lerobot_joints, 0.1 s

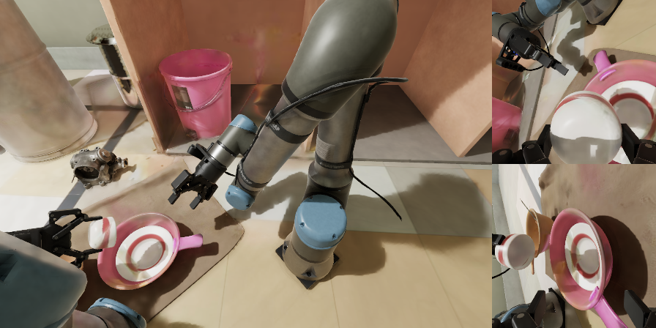R joints -61 -97 -150 11 139 42, 302 -65 129, -3 83 -56, 2 -56 -83, 87. L joints -56 -73 -136 -101 45 194, 323 142 165, -1 -84 -54, -60 43 -67, 75. Camera -128 -12 692, 57 -39 -72, -59 -81 -3
{"right_j1.pos": -61.0, "right_j2.pos": -96.8, "right_j3.pos": -150.4, "right_j4.pos": 10.8, "right_j5.pos": 139.5, "right_j6.pos": 42.0, "right_grip.pos": 99, "left_j1.pos": -55.7, "left_j2.pos": -73.3, "left_j3.pos": -136.1, "left_j4.pos": -100.7, "left_j5.pos": 45.1, "left_j6.pos": 193.6, "left_grip.pos": 86}

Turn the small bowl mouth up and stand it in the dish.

{"right_j1.pos": -61.0, "right_j2.pos": -96.8, "right_j3.pos": -150.4, "right_j4.pos": 10.8, "right_j5.pos": 139.5, "right_j6.pos": 42.0, "right_grip.pos": 100, "left_j1.pos": -50.2, "left_j2.pos": -78.4, "left_j3.pos": -133.1, "left_j4.pos": -114.7, "left_j5.pos": 42.1, "left_j6.pos": 208.3, "left_grip.pos": 41}
